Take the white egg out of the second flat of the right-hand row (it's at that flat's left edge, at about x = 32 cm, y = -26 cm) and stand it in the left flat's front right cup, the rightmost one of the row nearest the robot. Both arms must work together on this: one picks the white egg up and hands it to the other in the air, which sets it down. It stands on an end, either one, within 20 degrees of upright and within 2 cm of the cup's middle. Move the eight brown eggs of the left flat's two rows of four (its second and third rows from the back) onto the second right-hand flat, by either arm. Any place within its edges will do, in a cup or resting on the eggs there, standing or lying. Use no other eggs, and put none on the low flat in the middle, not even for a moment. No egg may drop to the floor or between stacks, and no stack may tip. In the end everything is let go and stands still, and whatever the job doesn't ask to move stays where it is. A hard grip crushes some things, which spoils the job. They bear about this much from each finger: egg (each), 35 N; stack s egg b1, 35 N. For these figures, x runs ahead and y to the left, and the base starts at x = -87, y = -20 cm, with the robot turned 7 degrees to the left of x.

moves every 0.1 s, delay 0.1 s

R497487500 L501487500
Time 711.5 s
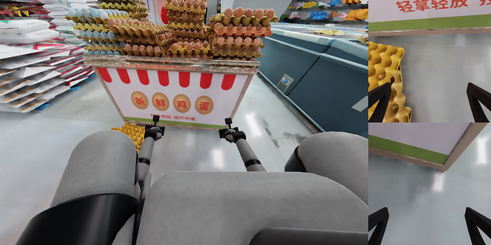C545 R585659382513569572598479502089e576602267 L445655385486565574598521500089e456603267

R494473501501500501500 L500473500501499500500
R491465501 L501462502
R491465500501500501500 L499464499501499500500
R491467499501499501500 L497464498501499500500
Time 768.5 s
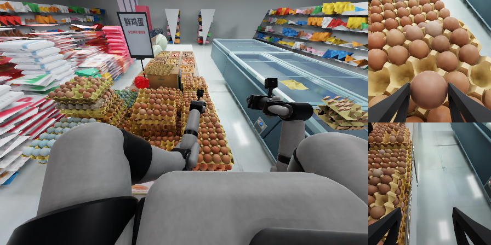C546 R597584371507541591600500492059e587604260 L530623407524556579596500471044e499593286

L505501505
L505500505e496494507
L504502505e494495508
L504502505
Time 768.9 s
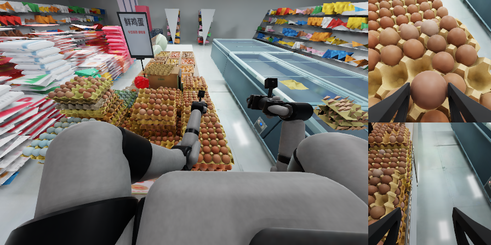C546 R597584371507541591600500492059e587604260 L533624408524556579596499471044e500591288

L501501503
L499500502
L498499502
L499499502
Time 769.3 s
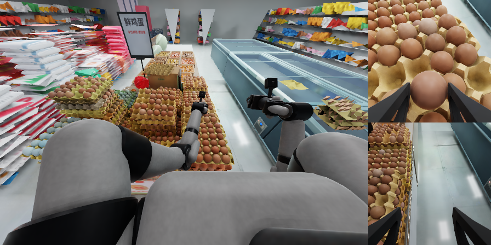C546 R597584371507541591600500492059e587604260 L534626408524556579596500471044e499590289

L499498502
L498498502
L499499501
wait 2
L497509500
L495518500
L497523498
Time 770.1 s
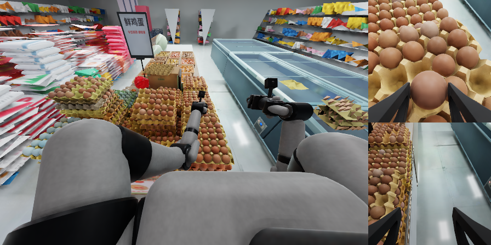C546 R597584371507541591600500492059e587604260 L533626409524555580596500472044e499590289

L499521498
L501514499
L501510499
L501505500e494498504
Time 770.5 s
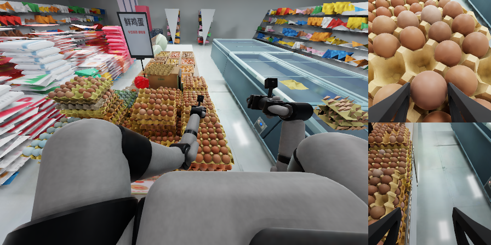C546 R597584371507541591600500492059e587604260 L532634408524555580596499472044e498590290

L500505500e493498505
L500503500499501501514
L500503499499501501505
L501503498
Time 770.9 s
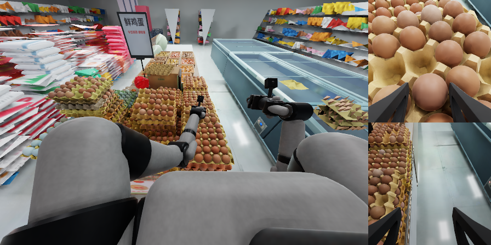C546 R597584371507541591600500492059e587604260 L532634409524555580596500471049e497589291

L502504498
L502504498
L502503498
L502502498
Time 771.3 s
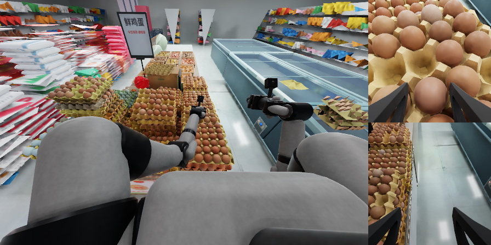C546 R597584371507541591600500492059e587604260 L532635409524555580596500471049e496589291

L502489496
L501476493
L498467493
L495468492
